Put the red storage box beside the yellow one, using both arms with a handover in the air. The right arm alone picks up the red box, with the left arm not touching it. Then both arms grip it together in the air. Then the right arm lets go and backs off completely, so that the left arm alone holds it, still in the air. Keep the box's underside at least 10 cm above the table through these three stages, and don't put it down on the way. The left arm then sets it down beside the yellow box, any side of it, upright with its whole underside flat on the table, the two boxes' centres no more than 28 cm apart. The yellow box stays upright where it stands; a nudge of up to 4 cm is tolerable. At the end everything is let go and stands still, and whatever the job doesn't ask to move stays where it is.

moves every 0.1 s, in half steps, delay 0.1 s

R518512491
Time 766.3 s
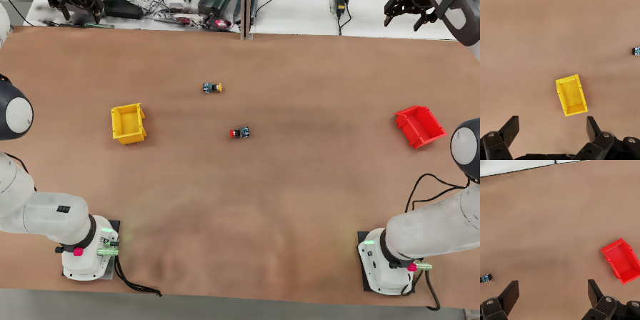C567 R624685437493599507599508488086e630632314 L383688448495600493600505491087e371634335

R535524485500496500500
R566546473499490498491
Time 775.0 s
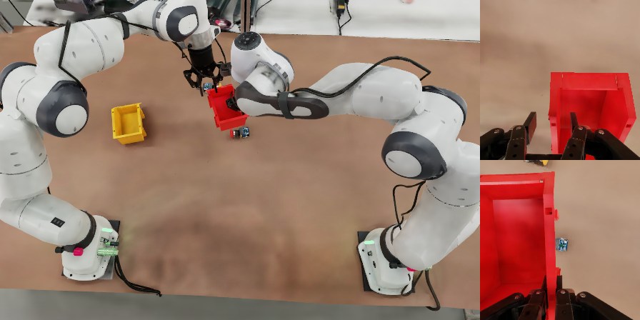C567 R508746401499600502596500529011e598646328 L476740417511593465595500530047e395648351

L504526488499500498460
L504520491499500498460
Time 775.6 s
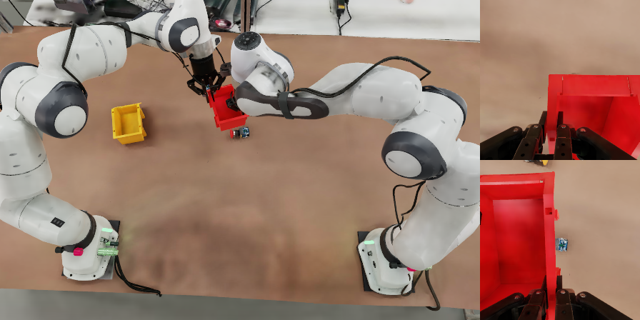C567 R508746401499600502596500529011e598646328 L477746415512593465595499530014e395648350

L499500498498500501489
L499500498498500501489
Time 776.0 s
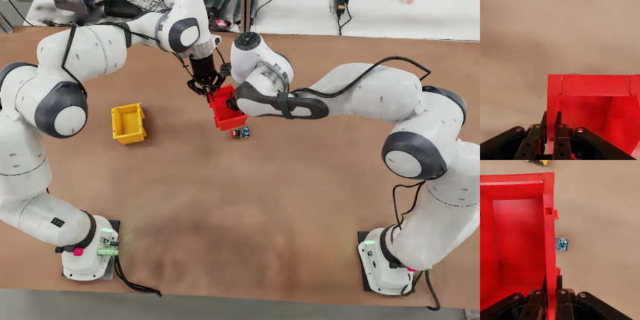C567 R508746401499600502596500529011e598646328 L477746415512593465595499530011e395647350

R500500500500502500535
R500500500500502500535
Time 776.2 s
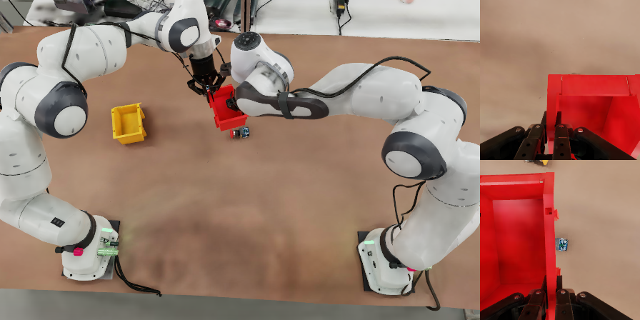C567 R508746401499600502596500529012e598646328 L477746414512593465595499530011e395647350

R500498500500500500534
R499496498500500500525
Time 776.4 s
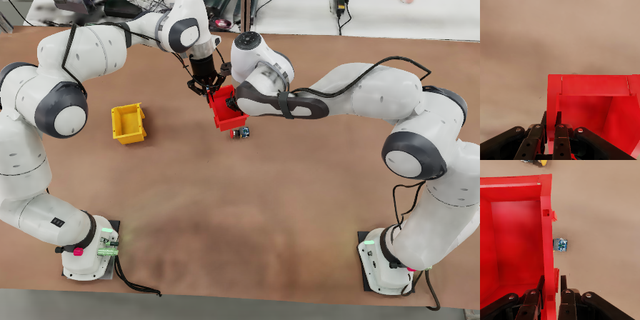C567 R508746402499600502596500528025e598646328 L477746414512593465595500530011e395647350

R501472497500500500540
R503448498500500500540
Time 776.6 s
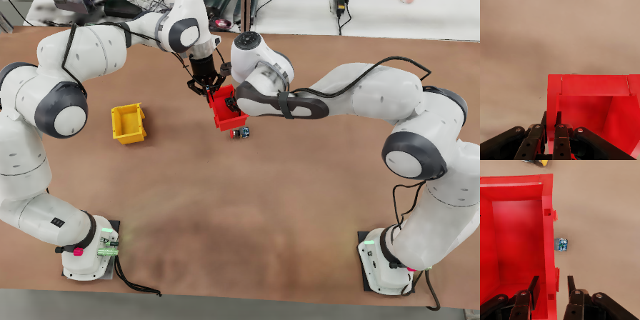C567 R508745402499600502596500528047e599645327 L477746414512593465595500530011e395647350

R525414491497500499539
R545400485497500499530
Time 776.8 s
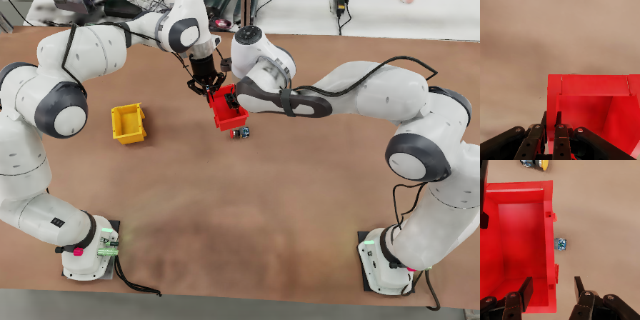C567 R509738401500600502596500529060e600643325 L477746414512593465595500530011e395647350

R585416481498500501522 L475500506
R609442473498500501513 L452500514
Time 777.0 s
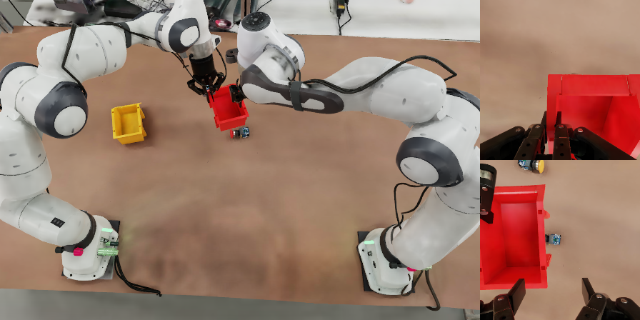C567 R517725400500600502596500529082e606638319 L476746415511593465595500530011e394647350

R622474472 L410502526499504498490
R615482476 L390504532499506498490
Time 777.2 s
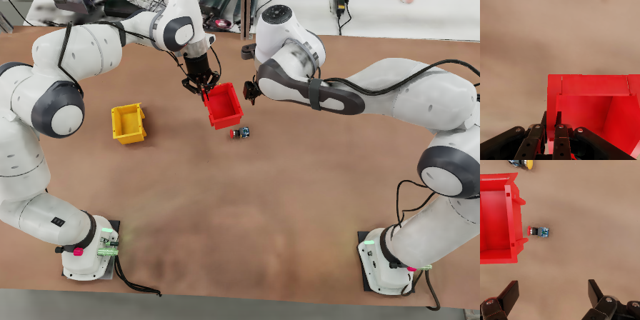C567 R531721397500600501596499528086e613633311 L467746418511593465596499529011e391645350

R589492479 L378510535498508501490
R566498484 L378512535498508501490
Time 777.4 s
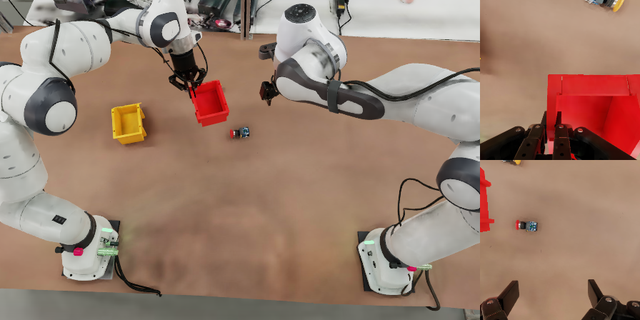C567 R542720395500600501596500528086e618631304 L454747422511593464596499527011e388644349

R523500492 L379520534498508501490
R503502498 L378526535500510500490
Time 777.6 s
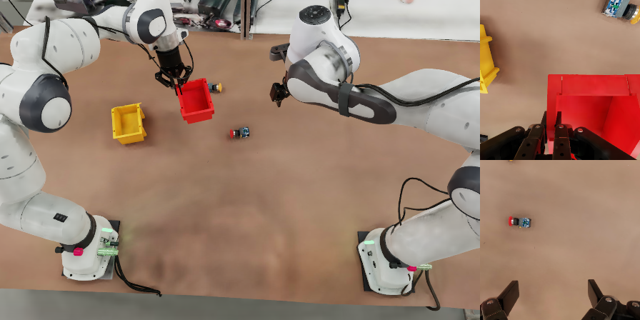C567 R546720394500600501596500528086e620630301 L441749426510593463597500525011e384644350

R494502502 L393530530501508502490
R496502500 L411532528501506502490
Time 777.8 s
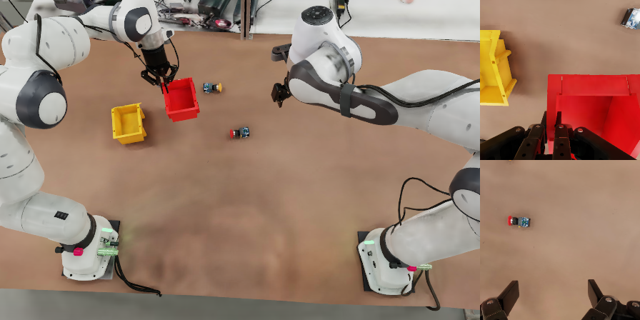C567 R545720394500600501596500529086e620630301 L428752429508593463598500522011e381644351

L441528519
L459524514
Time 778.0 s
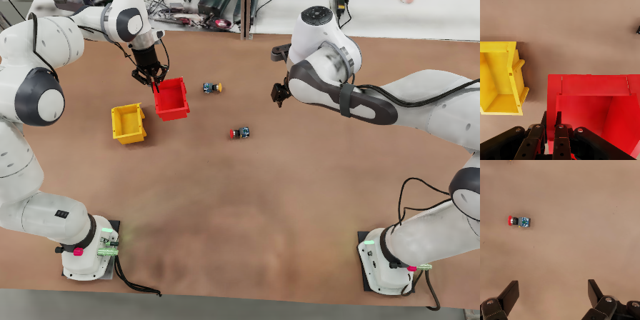C567 R545720394500600501596500529086e620630301 L421755431508593463598500521011e380644352

L484510505
L496502500
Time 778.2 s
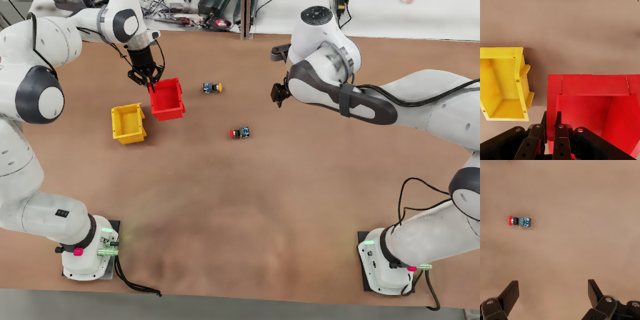C567 R545720394499600501596500529086e620630301 L419756432508593463598500521011e379645353

hold
hold
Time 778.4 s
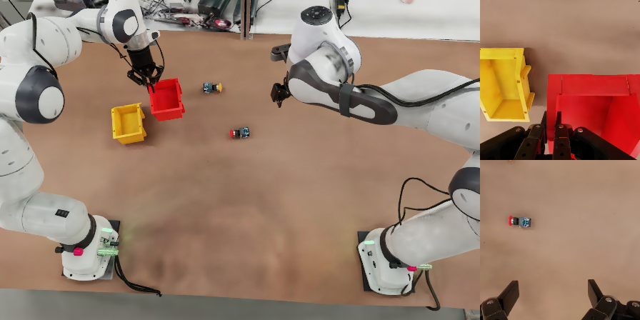C567 R545720394499600501596500528086e620630301 L419756432508593463598500520011e379645353

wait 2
L500524500
L500548500
L501580502
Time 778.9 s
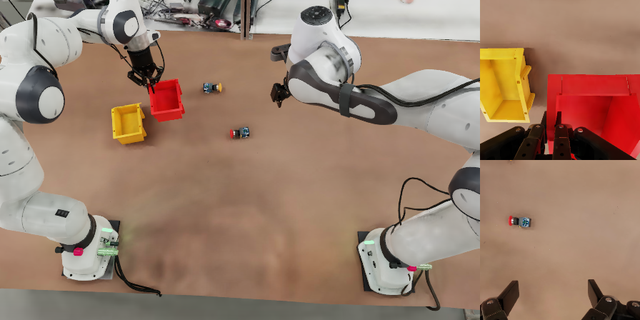C567 R545720394499600501596500528086e620630301 L419761432507593463598500520011e380646354

L501590502499500498490
L499584503
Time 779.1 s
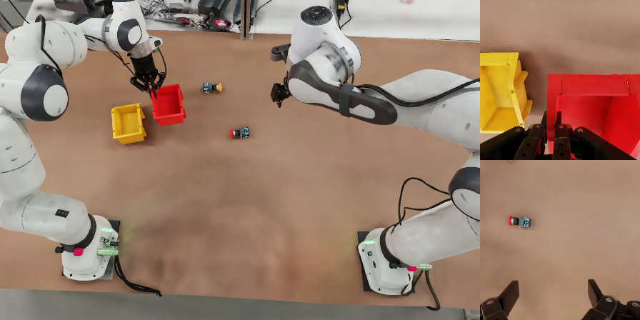C567 R545720394499600501596500528086e620630301 L419770431508593463598500520011e380649357

L500574504
L500558504
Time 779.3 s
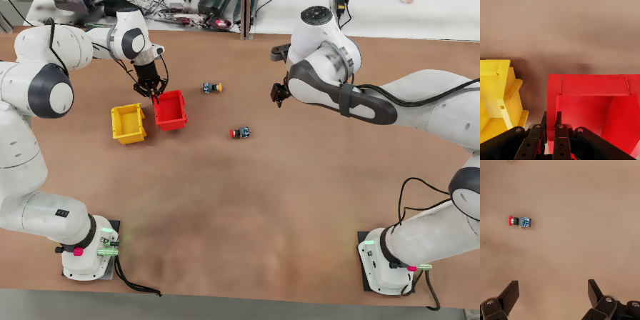C567 R545720394499600501596500528086e620630301 L419777432508592463598500520011e380651360

L501550502
L499534503
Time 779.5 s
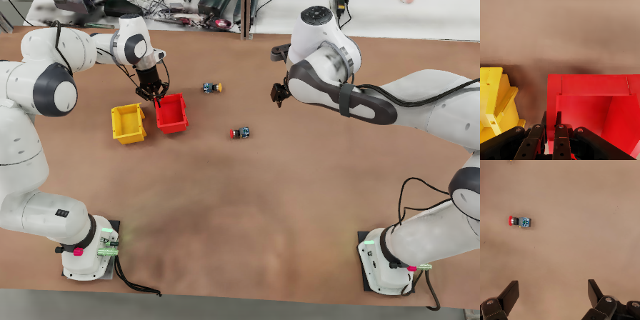C567 R545720394499600501596500528086e620630301 L419783432508592463598500521011e381654362

L498524501
L498510501
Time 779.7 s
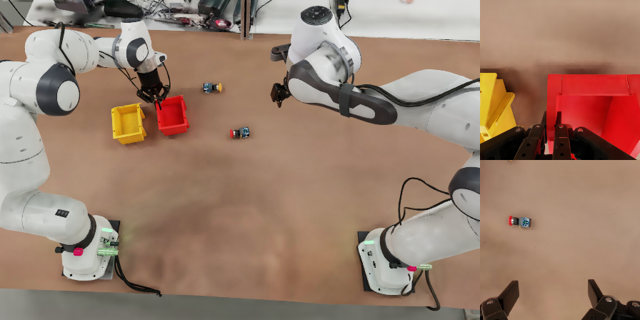C567 R545720394499600501596500528086e620630301 L419786432508592463598500521011e381655363

hold
hold
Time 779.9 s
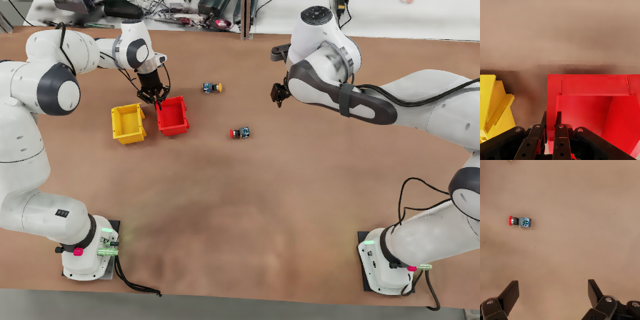C567 R545720394499600501596500528086e620630301 L419787432508592463598500521011e381655364

hold
L501500502500500500536
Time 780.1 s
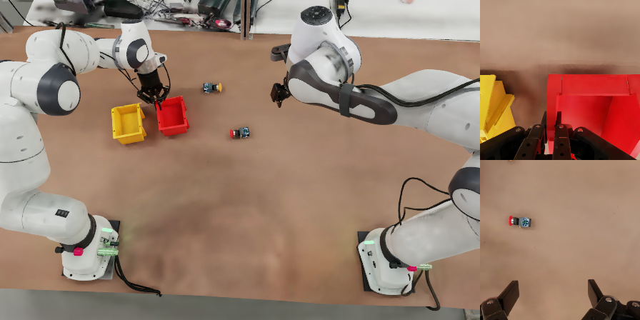C567 R545720394499600501596500528086e620630301 L419787432508592463598500520011e381655364

L501498502500500500536
L499498503500500500535
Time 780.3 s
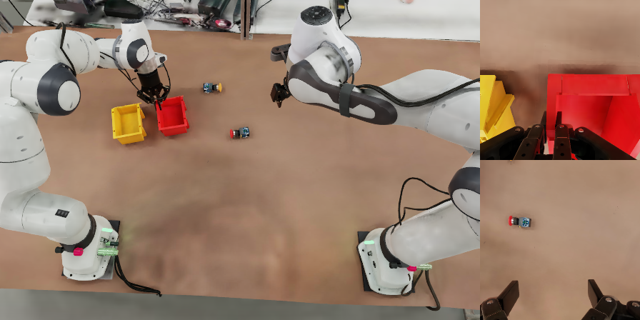C567 R545720394499600501596500528086e620630301 L419787432508592463598500520017e381655364

L498496501500500500525
L496472509500500500540
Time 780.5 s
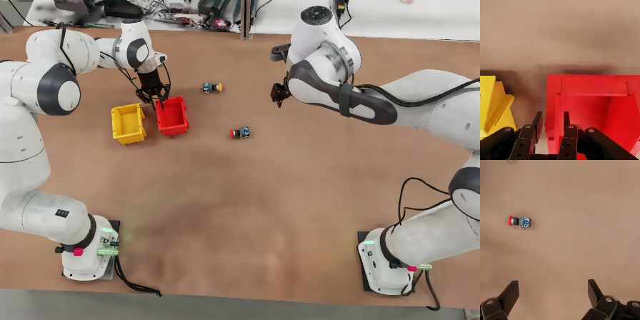C567 R545720394499600501596500528086e620630301 L419786432508593463598500520039e381655364

L496450517498500501540
L493410523497500499539
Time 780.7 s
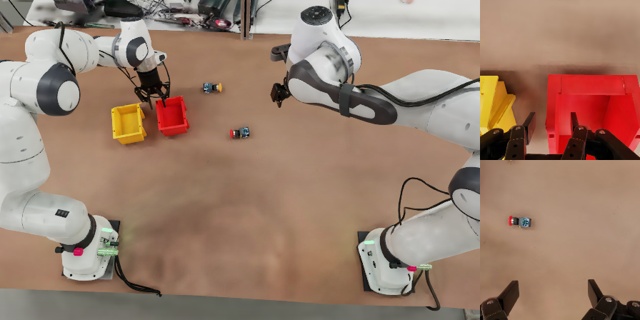C567 R545720394499600501596500528086e620630301 L419783433508593463598500520053e381655363

L493394523497500499530
L495406515500500500521
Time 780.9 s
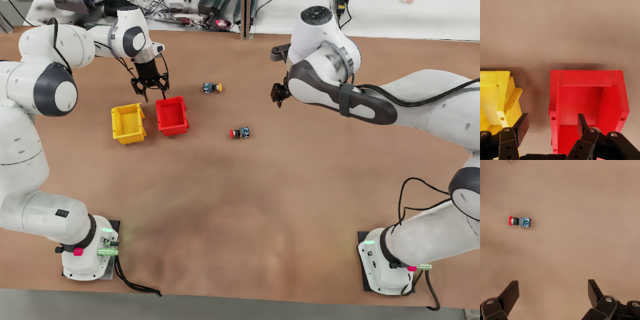C567 R545720394499600501596500528086e620630301 L418770437508593463598500520075e380652361

L500430504500500500512
L502474499
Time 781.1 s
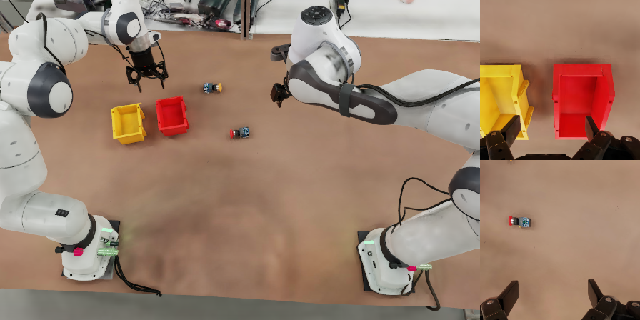C567 R545720394499600501596500528086e620630301 L418764438508593463598499520086e380650359

L499494498
L499504498
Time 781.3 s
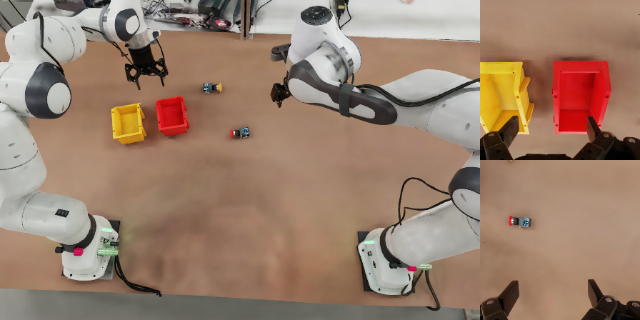C567 R545720394499600501596500528086e620630301 L418761438508593463598500520087e380649358

hold
hold
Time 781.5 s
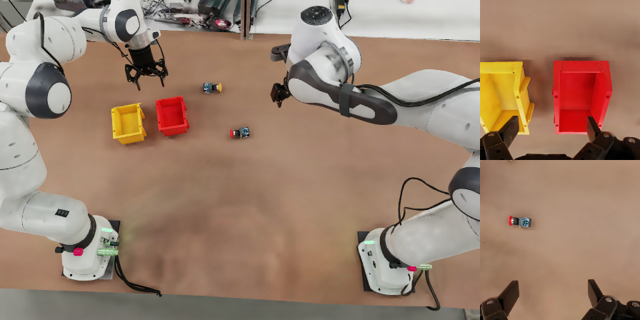C567 R545720394499600501596500528086e620630301 L418762438508593463598500520087e380649358

hold
hold
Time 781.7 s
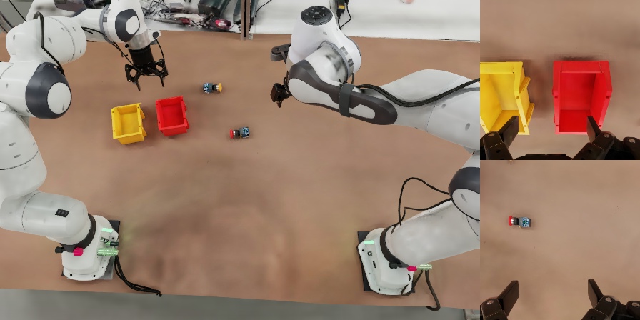C567 R545720394499600501596500528086e620630301 L418762438508593463598500520087e380649358

hold
hold
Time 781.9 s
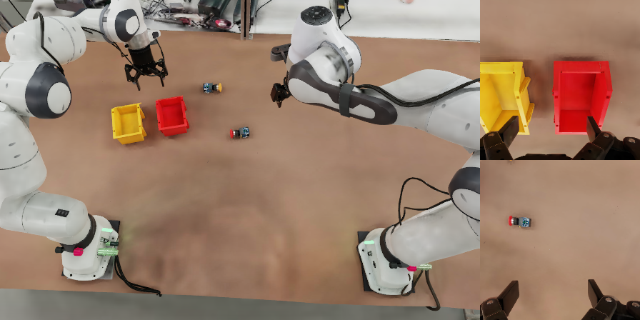C567 R545720394499600501596500528086e620630301 L418762438508593463598500520087e380649358

hold
hold
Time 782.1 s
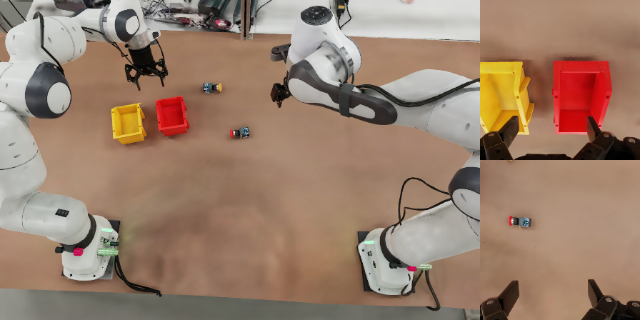C567 R545720394499600501596500528086e620630301 L418762438508593463598500520087e380649358

hold
hold
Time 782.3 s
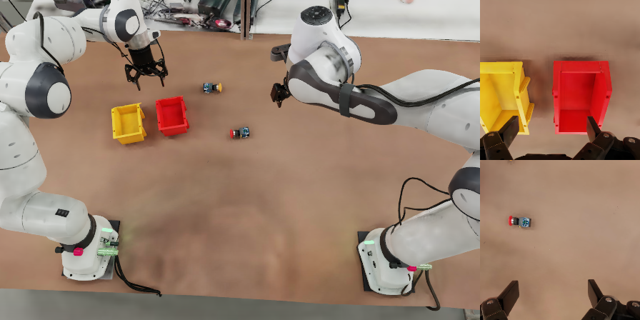C567 R545720394499600501596500528086e620630301 L418762438508593463598500520087e380649358

hold
hold
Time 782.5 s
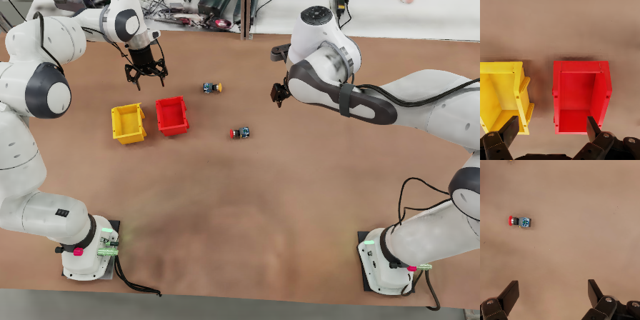C567 R545720394499600501596500528086e620630301 L418762438508593463598499520087e380649358

hold
hold
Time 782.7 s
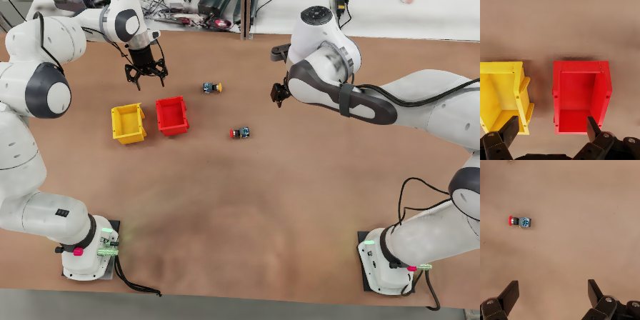C567 R545720394499600501596500528086e620630301 L418762438508593463598500520087e380649358

done
